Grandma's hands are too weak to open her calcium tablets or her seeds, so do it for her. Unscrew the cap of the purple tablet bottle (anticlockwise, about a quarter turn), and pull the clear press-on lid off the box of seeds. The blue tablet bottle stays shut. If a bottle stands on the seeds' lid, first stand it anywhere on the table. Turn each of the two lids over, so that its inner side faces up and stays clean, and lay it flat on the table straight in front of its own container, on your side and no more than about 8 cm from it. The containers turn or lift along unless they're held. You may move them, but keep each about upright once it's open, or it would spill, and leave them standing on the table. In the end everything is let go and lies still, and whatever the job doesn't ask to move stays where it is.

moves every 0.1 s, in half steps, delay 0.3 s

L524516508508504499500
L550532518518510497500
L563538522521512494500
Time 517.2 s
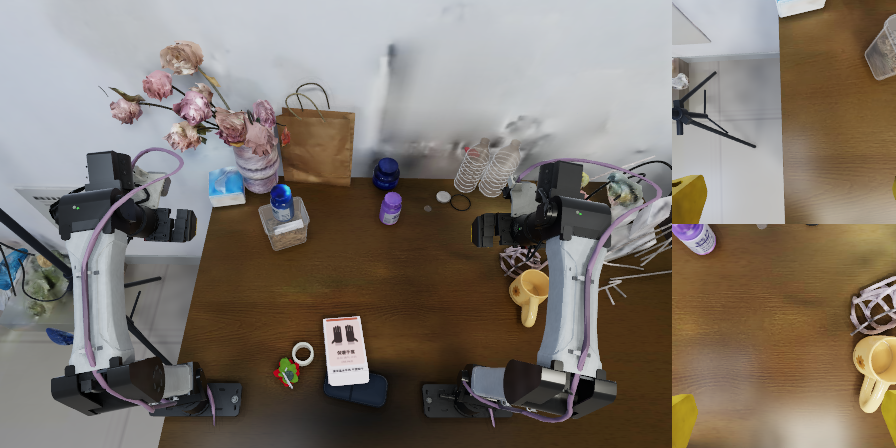C557 R593666354501590544600499500095 L416664355499589545600502498095

L566526530530512495500
L564518540537510494500
L564518540536510494500
L564518542537508492500
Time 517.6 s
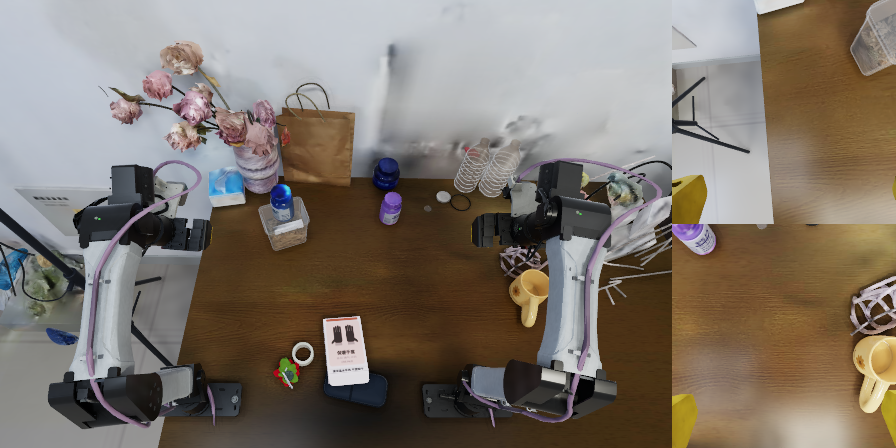C557 R593666354501590544600499500095 L424672356503588548600501492095

L565516546539508491500
L562516544537508492500
L565514546539508491500
L565510548541508491500
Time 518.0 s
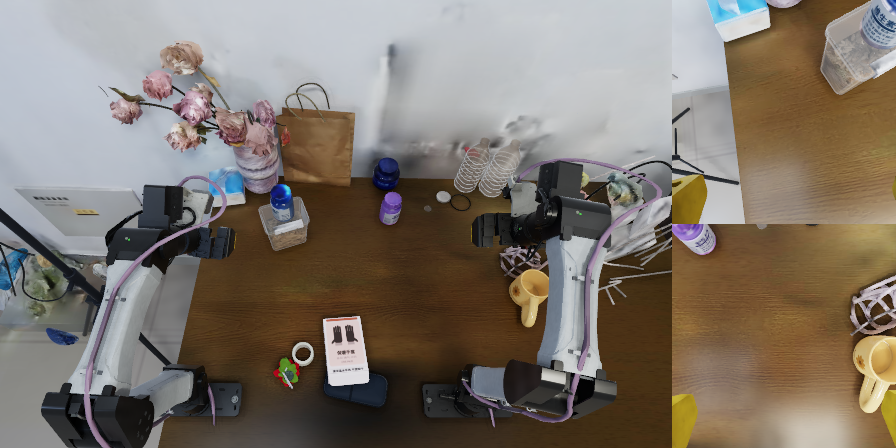C557 R593666354501590544600499500095 L435680359511581558599499483095

L563506546539506491500
L563504548541506491500
L565502550543506491500
L558504545539506489500
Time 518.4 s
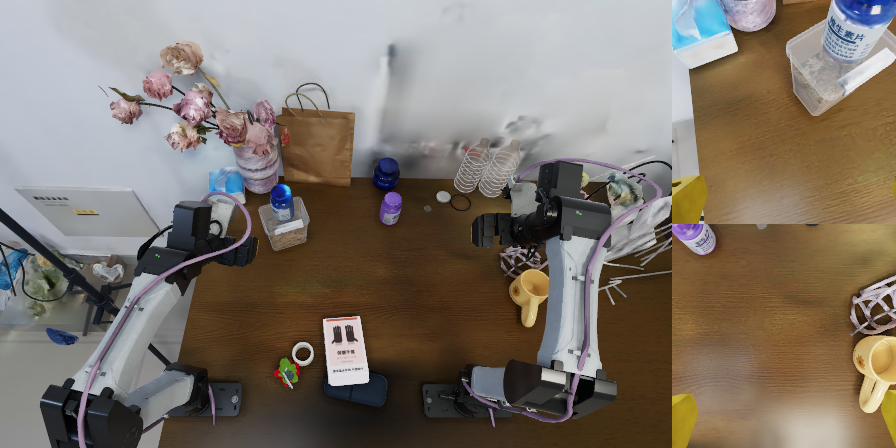C557 R593666354501590544600499500095 L445687363517574565597498476095

L551502548537504490500
L543496552535502490500
L541494548533502490500
L533488539527502491500
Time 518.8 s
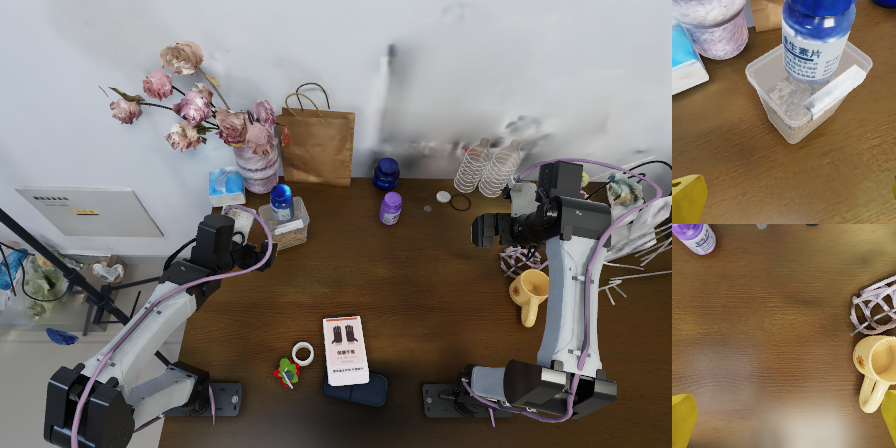C557 R593666354501590544600499500095 L456694367524563574595499469095

L522484537525500492500
L516484534523500492500
L513490530519498493500
L513494526517500495500
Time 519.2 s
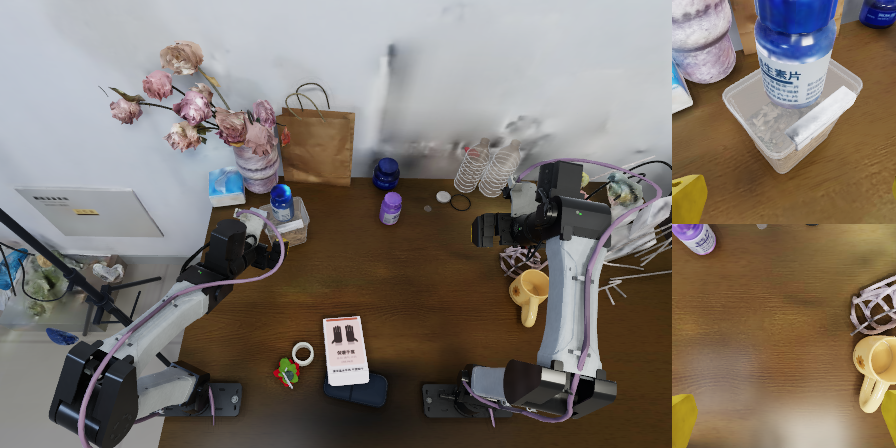C557 R593666354501590544600499500095 L462698372528555579594500467095

L512492524515500495500
L512492522515500495500
L512494520513500496500
L511496514512500496500
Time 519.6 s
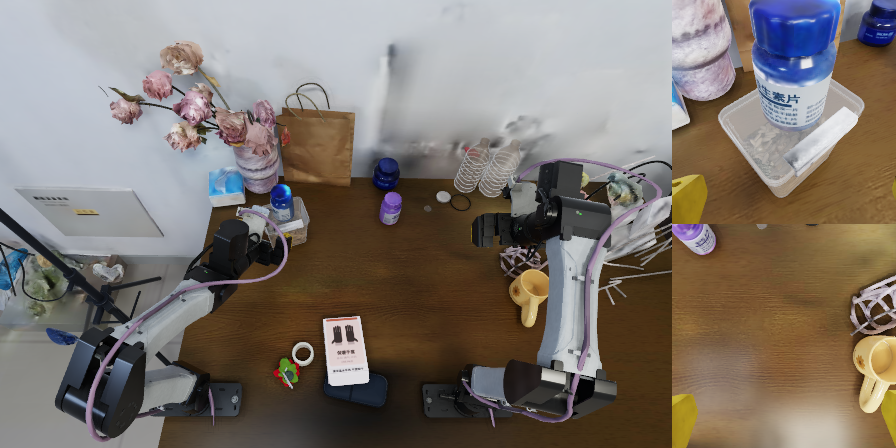C557 R593666354501590544600499500095 L464698376529549582594500467095

L508494511510500498500
L505492507508500499500
L503492506506500499500
L503494504
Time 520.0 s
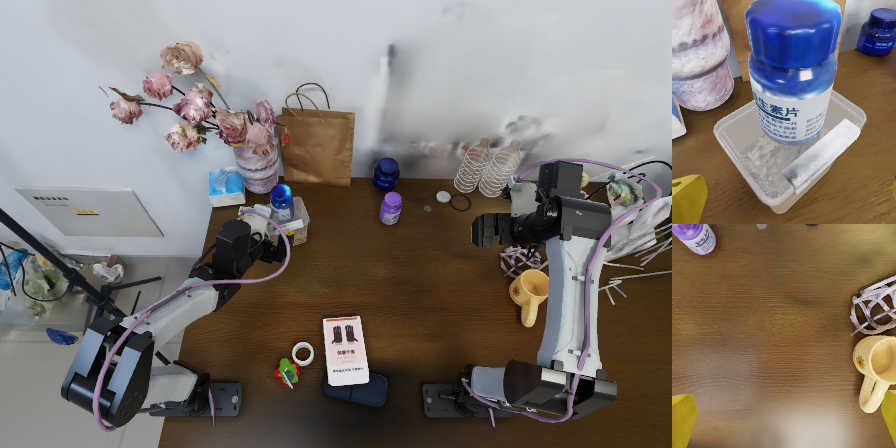C557 R593666354501590544600499500095 L465699378530545584594500466095

L502496502
L502498502
L502498502
L502498502
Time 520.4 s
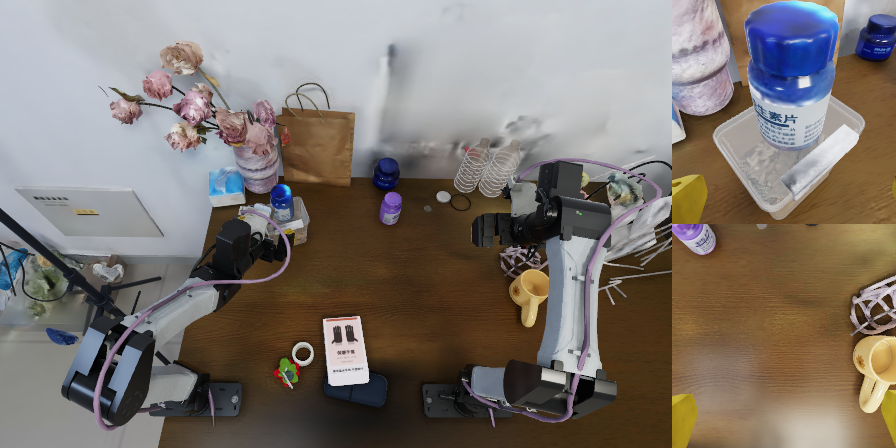C557 R593666354501590544600499500095 L465698379530543585594500466095

hold
hold
hold
hold
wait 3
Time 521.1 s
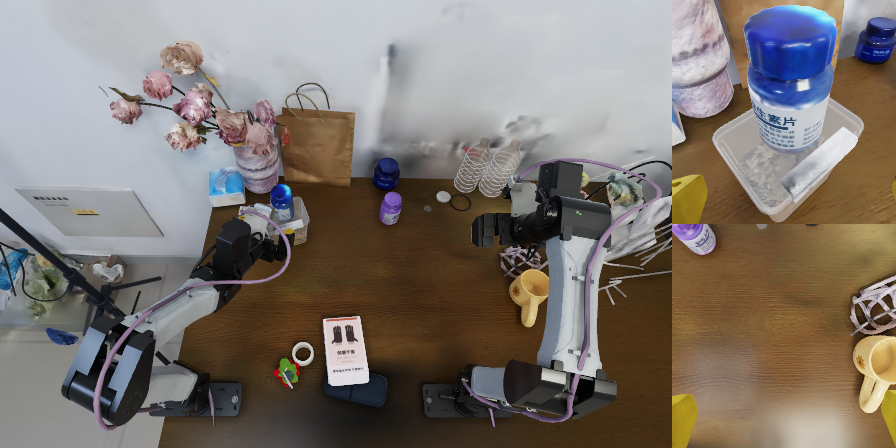C557 R593666354501590544600499500095 L465698379531542585594500466095

L511474527513498496500
L521448553525498492500
L526452569525498492500
L527452575521500494500
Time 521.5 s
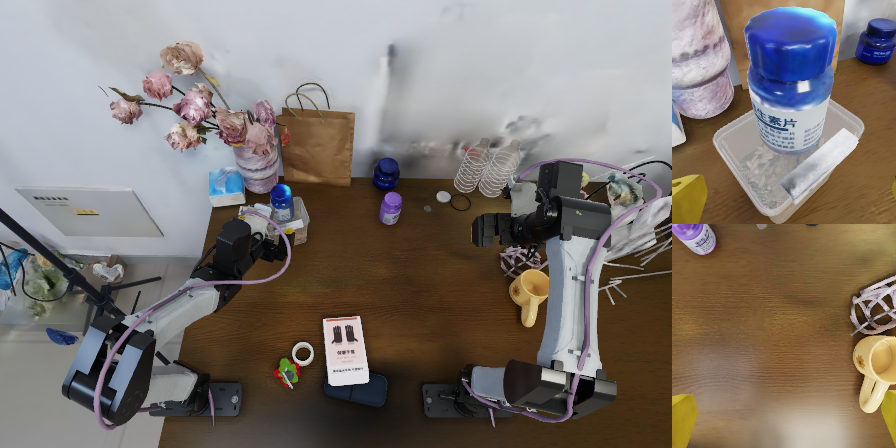C557 R593666354501590544600499500095 L465698379530542586594500467095

L526460571515502495500
L525474567510504496500
L524482557506504497500
L523488551504504497500
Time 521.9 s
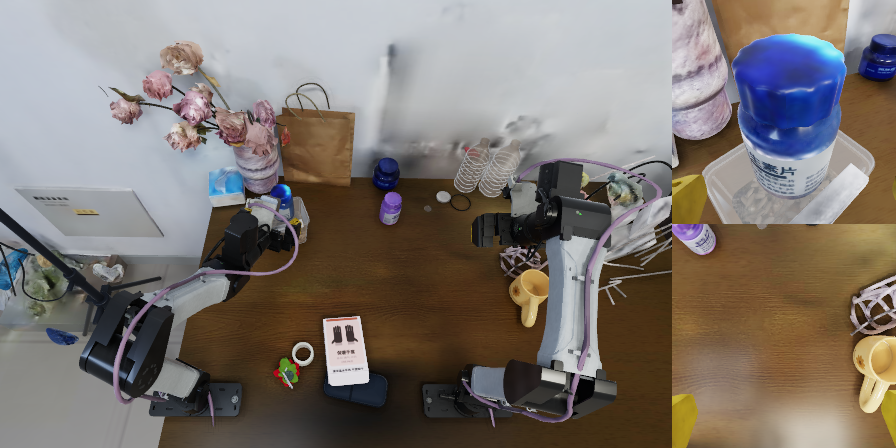C557 R593666354501590544600499500095 L469697388530537588594500467095

L514482534506504497460
L510478521505504495460
L506474511505504495460
L506476511505504495460
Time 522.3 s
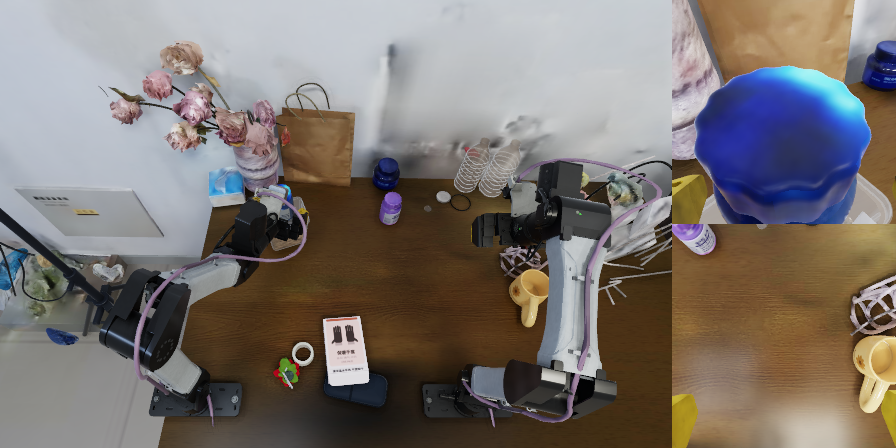C557 R593666354501590544600499500095 L472699396530536588594501467085

L506476511505504495460
L506476511505504495460
L501462508504502497490
L499448504500500498490
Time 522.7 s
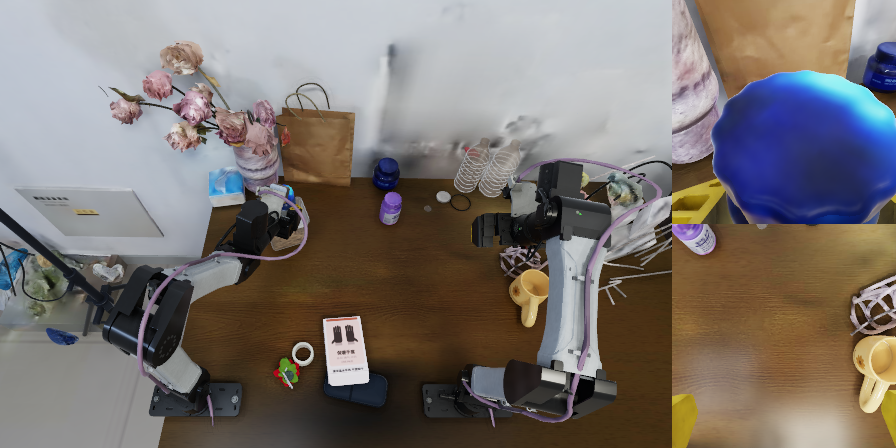C557 R593666354501590544600499500095 L473699396531536588594501467057

L513436514500494498490
L526424524504488497490
L543428541507480495490
L559444551507474495490
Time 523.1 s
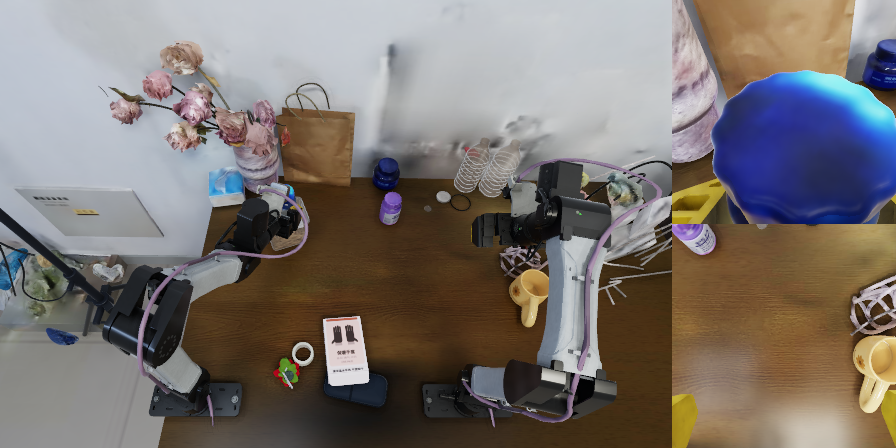C557 R593666354501590544600499500095 L473698397530539587594501467057

L549474549503474495490
L541494550500470498490
L537490553499466496490
L542478558505466495490
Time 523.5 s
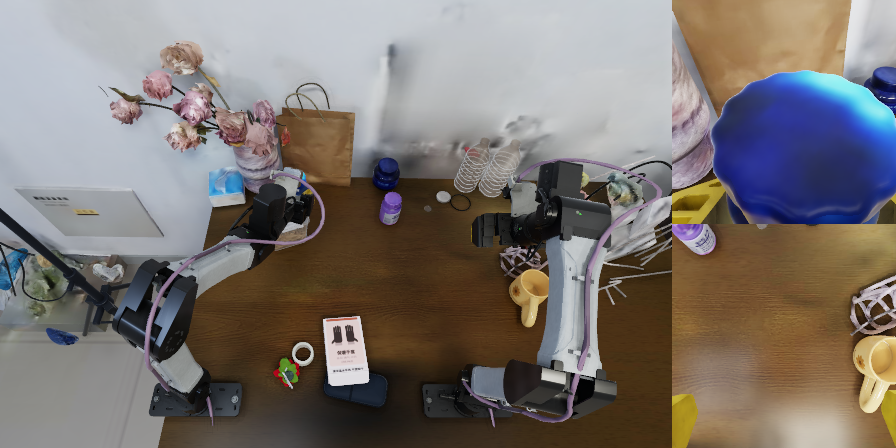C557 R593666354501590544600499500095 L480690402527536589596501471057

L550472556507466493490
L550476555505464495490
L543478554505464495490
L541484552503464495490
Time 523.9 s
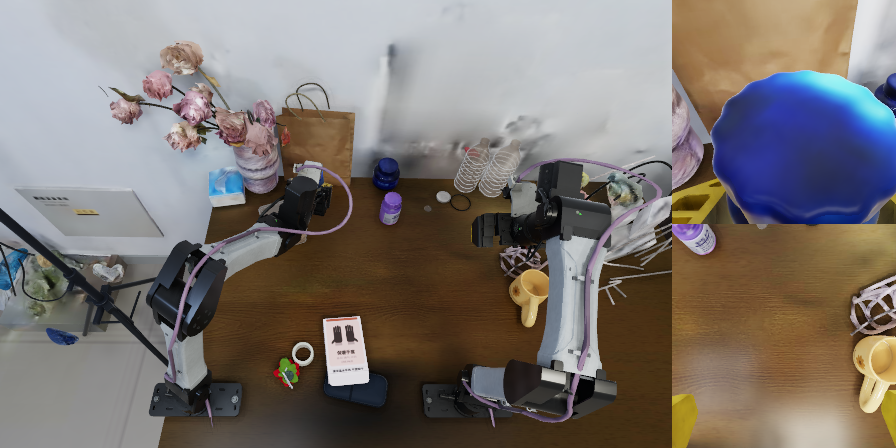C557 R593666354501590544600499500095 L492694410515539591598502483057

L541492550502464498490
L529492540502468498490
L523512531502472500490
L516530526500472500490
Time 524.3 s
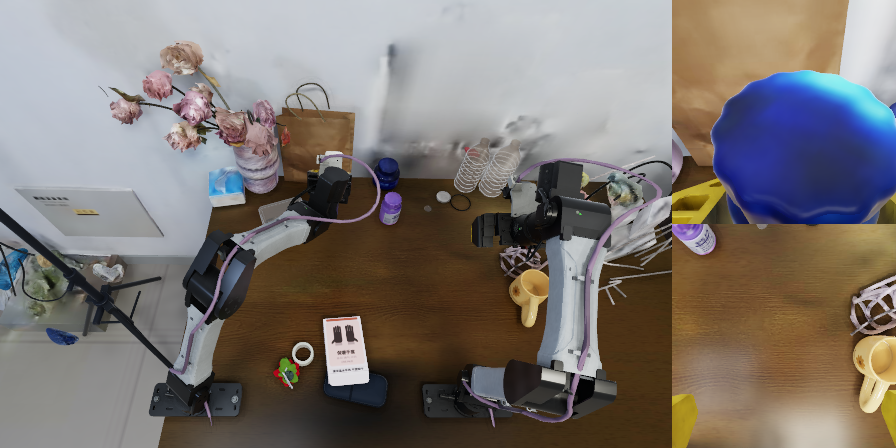C557 R593666354501590544600499500095 L503693419504537593600501496057

L510550523502476500490
L502568514502482500490
L493564505502486500490
L493558505506488497490
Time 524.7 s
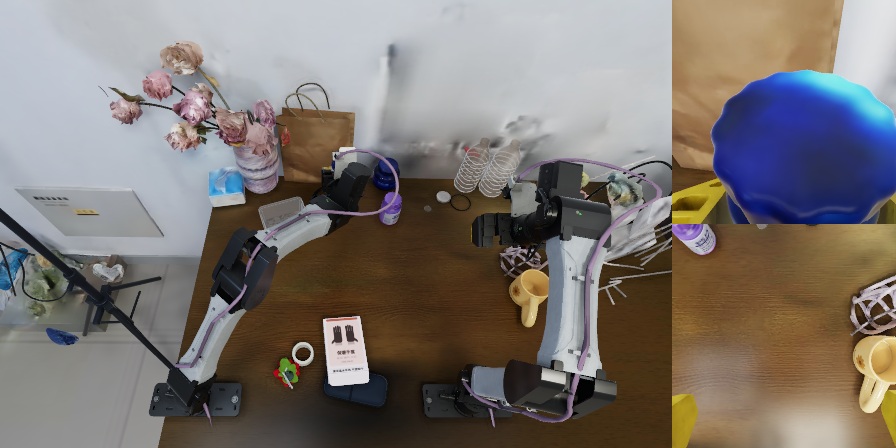C557 R593666354501590544600499500095 L510698426494537593600501506057

L493558505507490495490
L494560503507492495490
L494540503507492495490
L496532503507492495490
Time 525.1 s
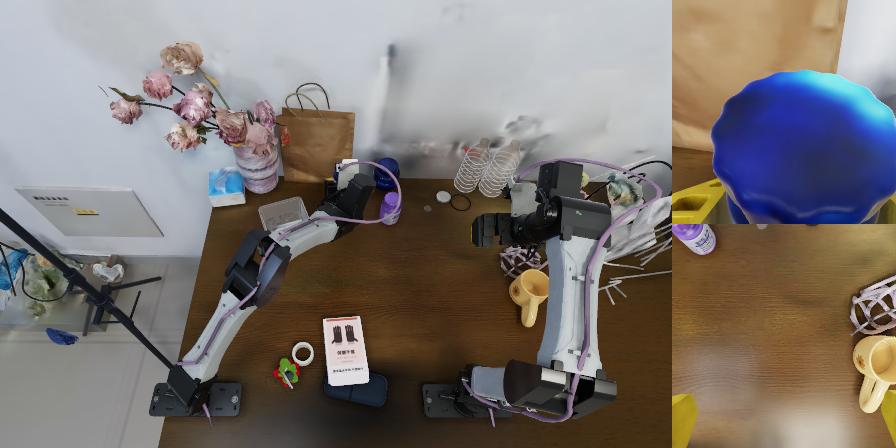C557 R593666354501590544600499500095 L510711426490539592599503510057

L497520505509494494490
L497518505509494494490
L494522503508494497490
L494520503506494497490
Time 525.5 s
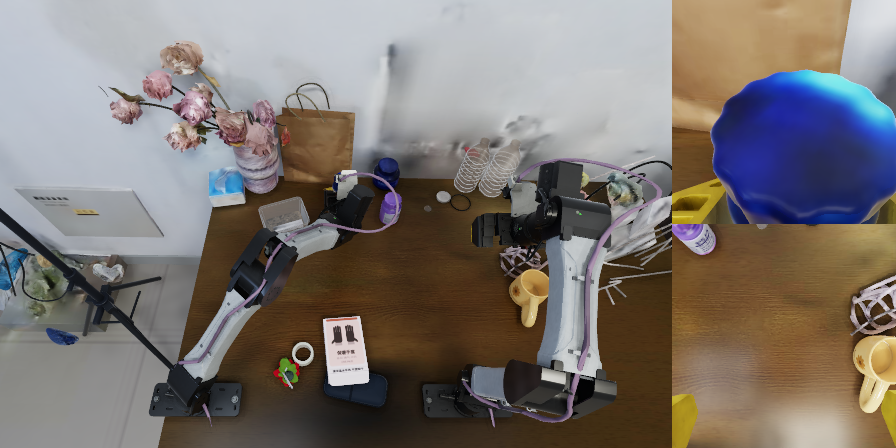C557 R593666354501590544600499500095 L510721426490539591599503510057

L494516501506494497490
L494510501506494497490
L494510501506494497490
L494512501504494499490
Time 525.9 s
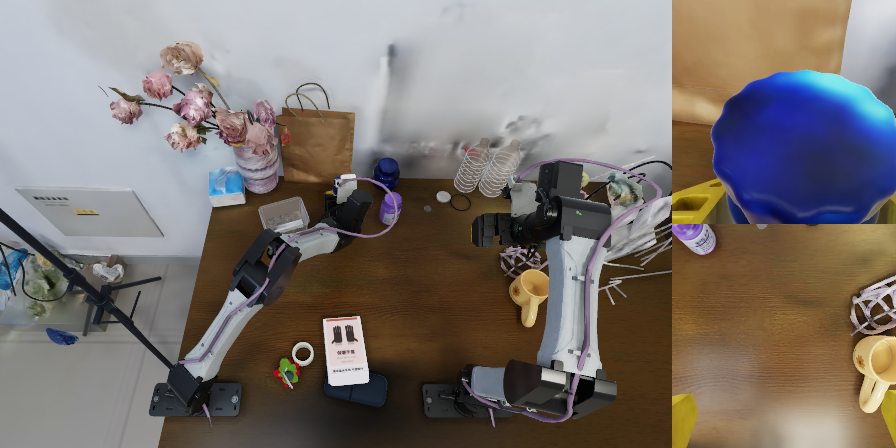C557 R593666354501590544600499500095 L510725427490538592599502510057

L494516501504494499490
L492514501504494499490
L492508501504494499490
L492504499502494500490
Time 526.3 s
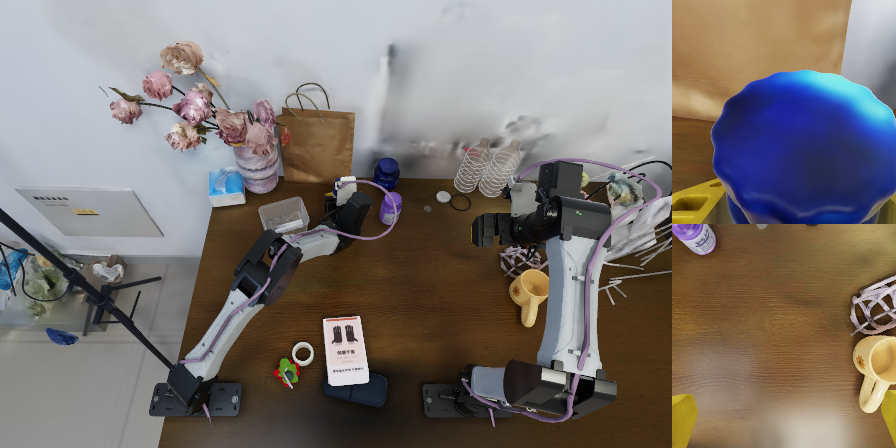C557 R593666354501590544600499500095 L510728427490538592599501510057

L492504499502494500490
L492504499502494500490
L492504499502494500490
L492504499502494500490
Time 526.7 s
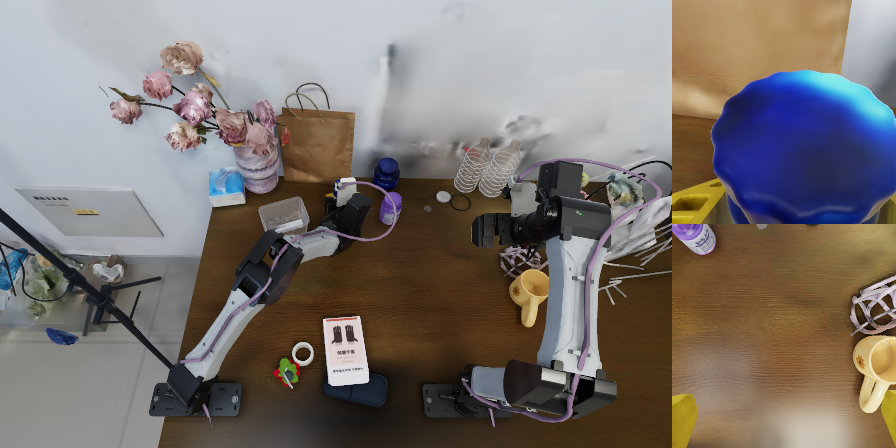C557 R593666354501590544600499500095 L511728427490537592599500510057

L492504499502494500490
L492504499502494500490
L494504499
L496504499
L498504498
L498504498
L500504498
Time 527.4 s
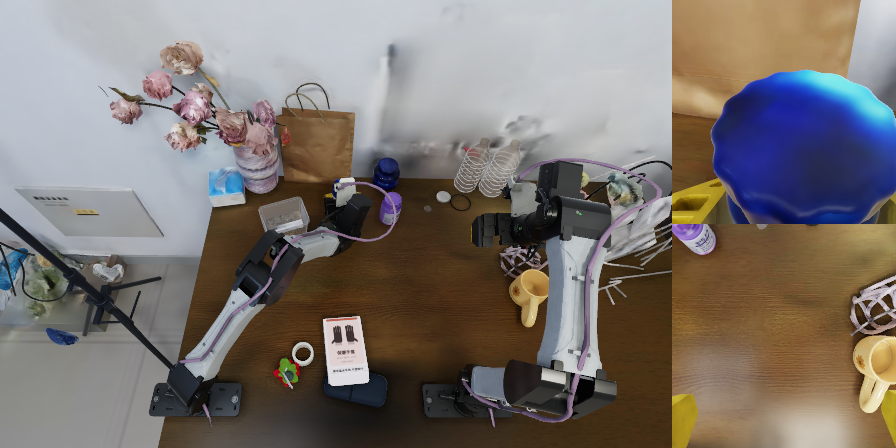C557 R593666354501590544600499500095 L510728427489536593599500512057

L500504498
L500504498
L500504498
L500504498
L500504498
L500504498
R480508514498506514478 L500512498
R460518527497510529478 L500518498
R444526540493516542489 L500518498498500502539
R433530546492518550500 L500518498496502503539
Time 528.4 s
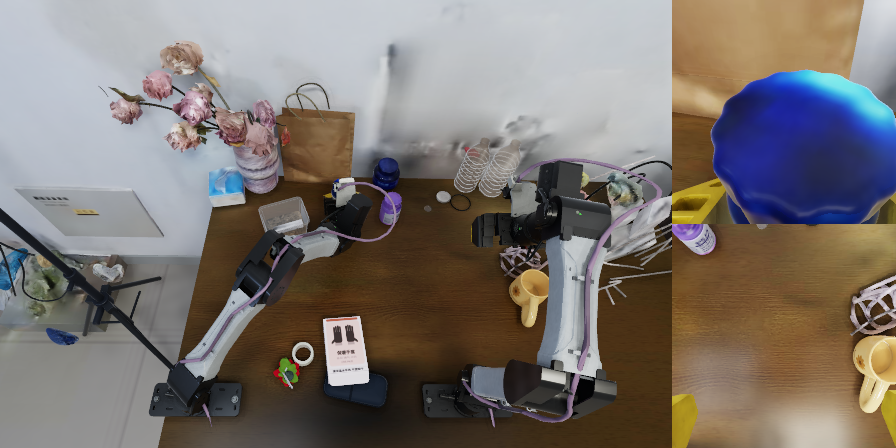C557 R593666354501590544600499499089 L510728427488536593599499513057

R428528544491520552500 L500518498496502503532
R426524541491520554500 L500514498
R423520539489520553500 L503506469492502501500
R423520537485520553500 L506500440488502502500
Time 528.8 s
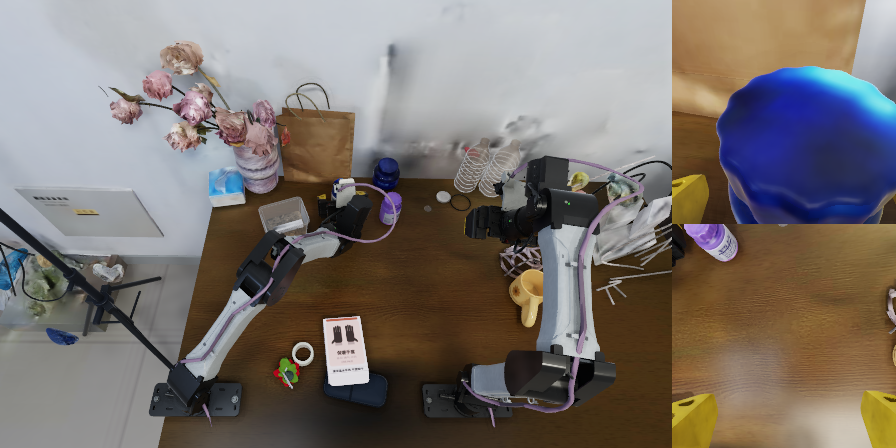C557 R588669358491591541599513494073 L510729427487535593599499514093

R443514526489514540500 L507496444490502502500
R445514523486516539500 L516456440493504497500
R439514522483516541500 L517422442499504492500
R429516524479516546500 L514418439501508492500
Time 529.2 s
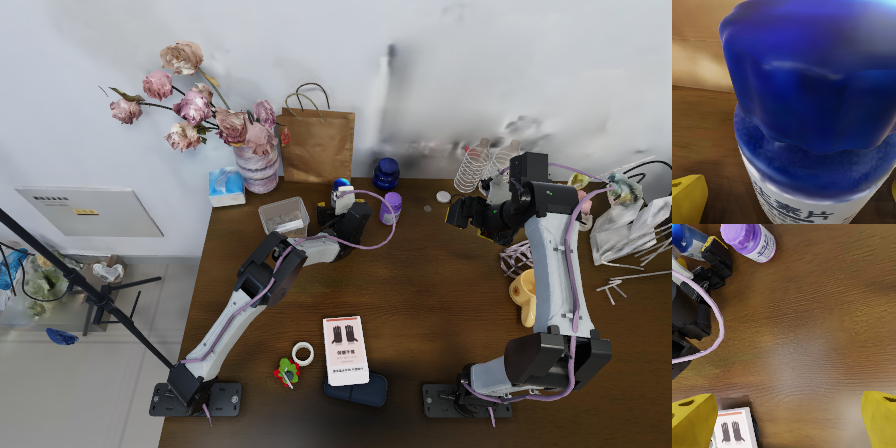C557 R578673363474589537592534483073 L509734423486538592599501514094

R425522523474516549500 L520424440501514494500
R426520519472518549500 L528440451505526493500
R426516517469516548500 L534452462505534495500
R425514515467516546500 L542456473509546492500
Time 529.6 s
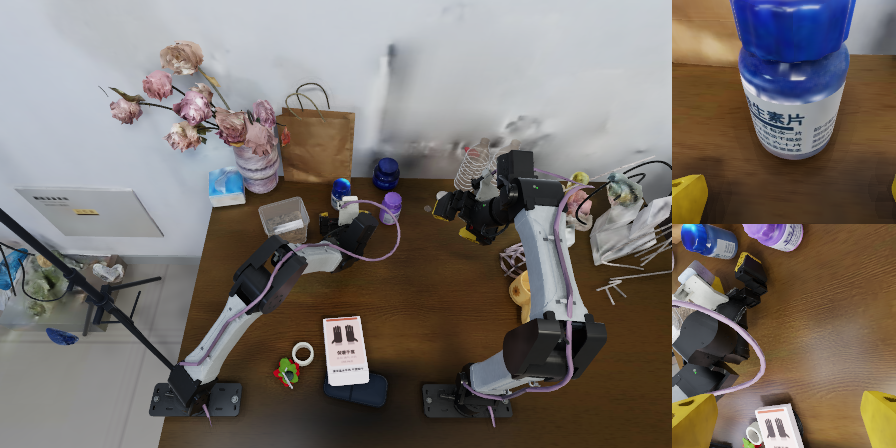C557 R569677367459585532581550471073 L512732411490542590599502510094

R427514512465516546500 L551448479511552492500
R428514508463516545500 L559440480515558491500
R430512504463514545500 L566430481516560489500
R430510504461512543500 L566428481518562489500
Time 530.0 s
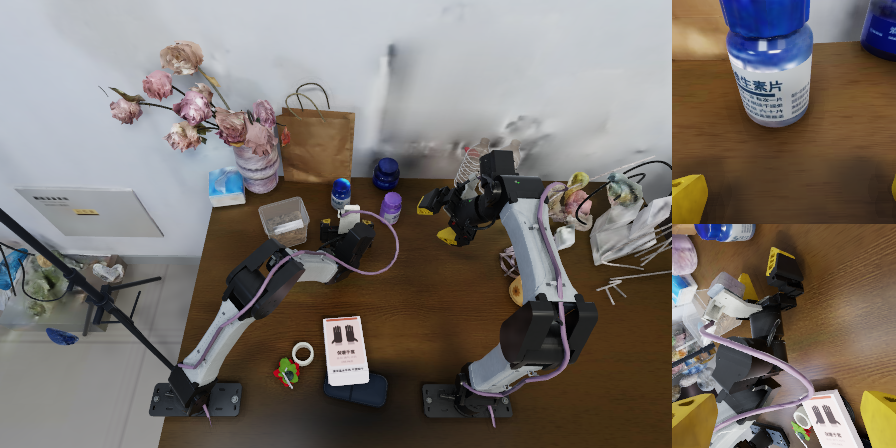C557 R559680370444579524567560457073 L514732404502542591600502497094

R429510502458512541500 L565430479518564489500
R449506500469508532500 L565432477519564491500
R469502497479506522500 L559432478519562491500
R485496496490502514500 L557436488522556488500
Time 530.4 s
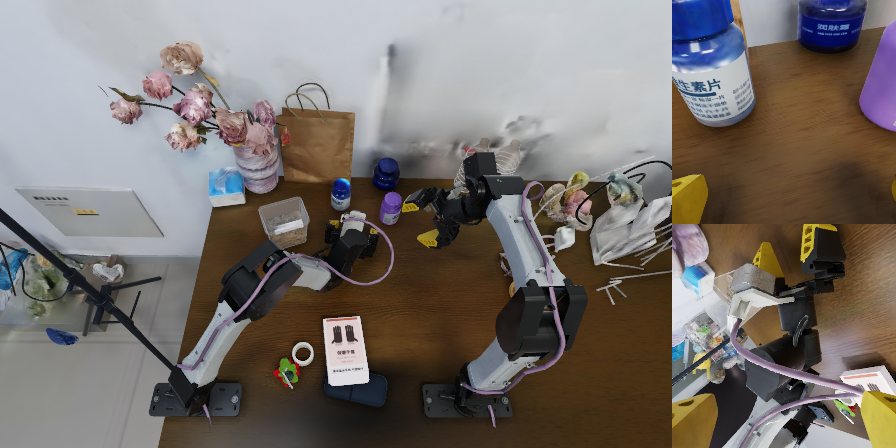C557 R549683371432571516552562441073 L521731399526539589596500472094

R489496498493500509500 L554440497522548486500
R491498497495500507500 L545448501520536488500
R491500497495500507500 L536466506517526491500
R493500497497498507500 L531480513515520491500
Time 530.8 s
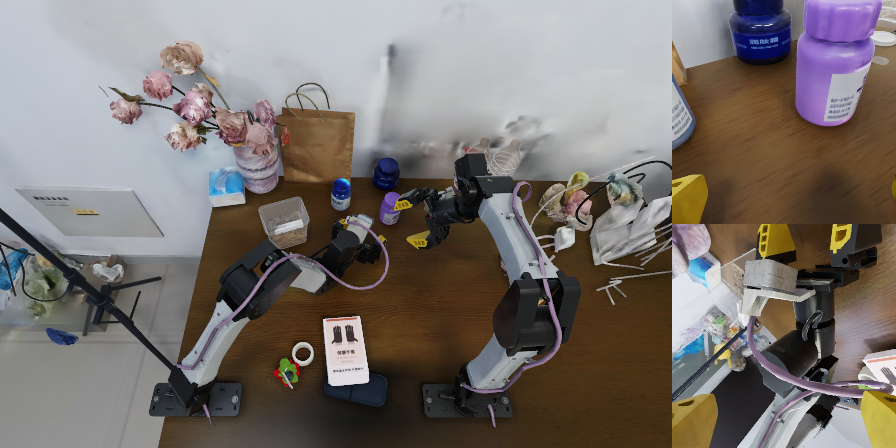C557 R545684371426567512544561434073 L528729397548533581586500449094

R493500495497498507500 L527490518513516494500
R493500495497498505500 L523490518511514494500
R493502495497498505500 L521488519511512494500
R493500495497498505500 L519484519511510494500
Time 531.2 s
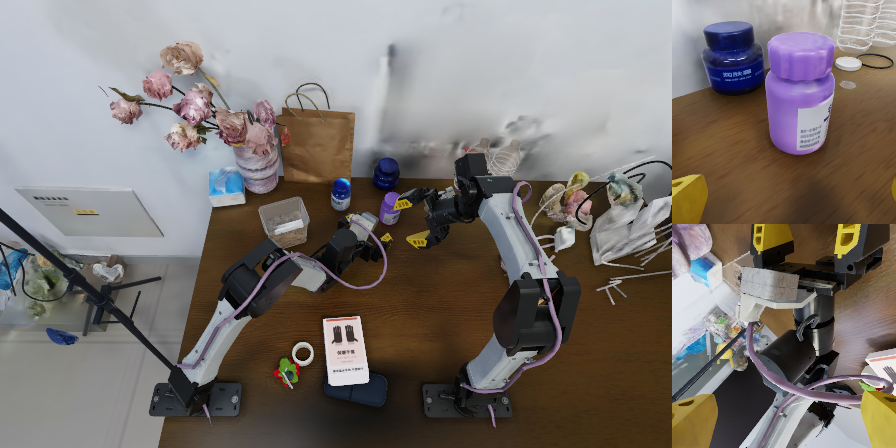C557 R545684371426566512544561434073 L533726397557525578581499441094

R493500495497498505500 L519484517511510494500
R493500495497498505500 L513484514510510496500
R493500495497498505500 L510484511508508497500
R493500495497498505500 L508482509506508497500
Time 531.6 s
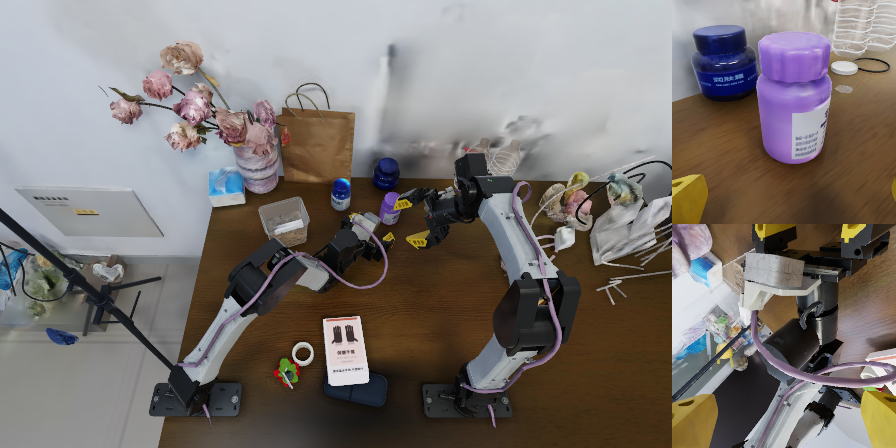C557 R545684371426566512544561434073 L535727399559521578580499440094

R493500495497498505500 L508482509506508497500
R495502497 L506484509506508499500
R497504496 L505486507504508499500
R498504498 L505486507504508499500
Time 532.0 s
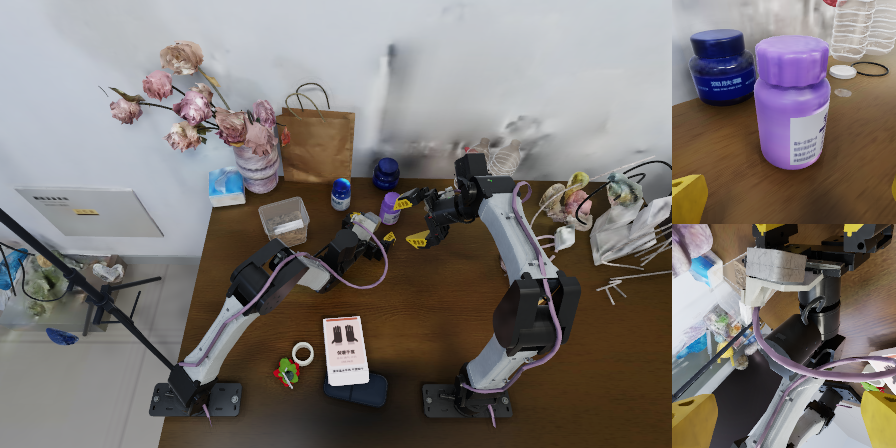C557 R544683371425566512543561434073 L536727399560520578579499439094

R498504498 L505486507504508499500
R498504498 L505488507504508499500
R498504498 L505488507504506499500
R498504498 L505488507504506499500
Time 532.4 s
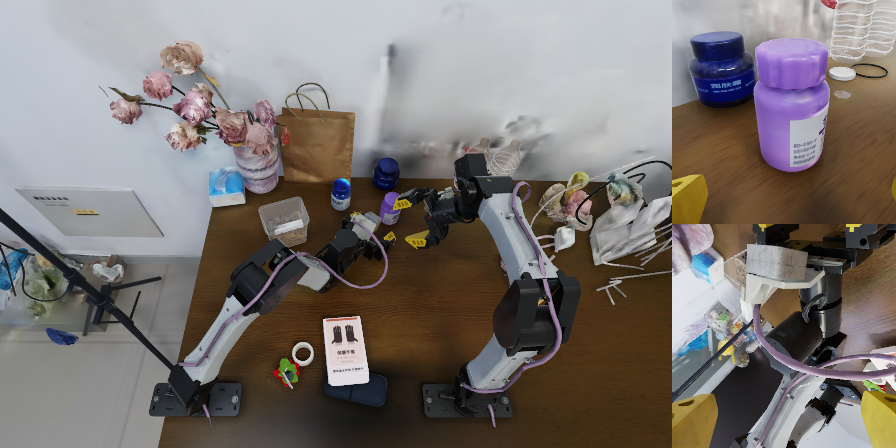C557 R544683371425565511543561434073 L536727399560519577579499439094

R498504498 L505488507504506499500
R498504498 L505488507504506499500
R500504498 L505486507504506499500
R500504498 L505488507504506499500
L503494506
L502496502
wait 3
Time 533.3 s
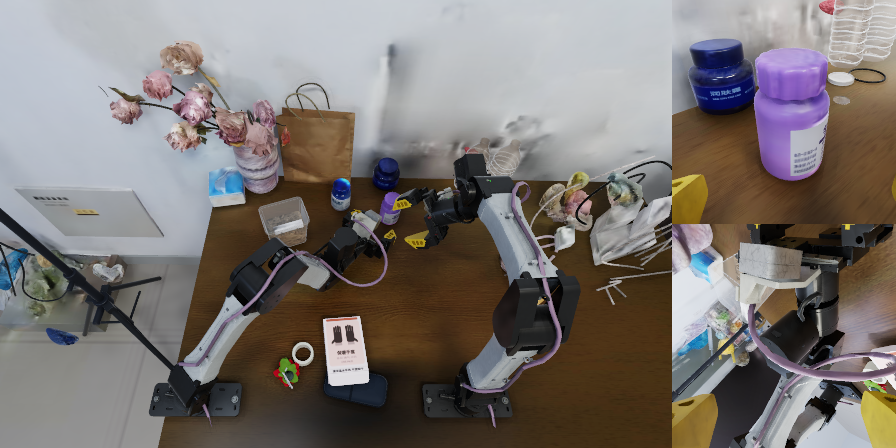C557 R544683371424564511543561434073 L536725400561518577578499438094

hold
hold
hold
hold
hold
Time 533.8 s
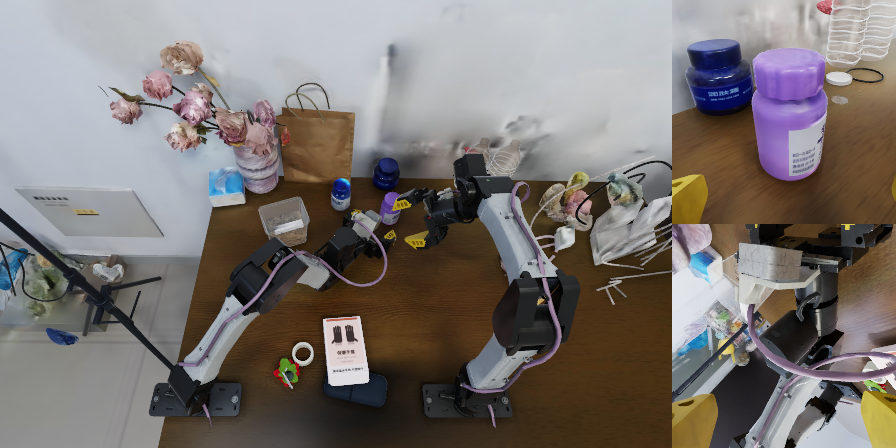C557 R544684371424564511543561433073 L536725400562518576578500437094

hold
hold
hold
hold
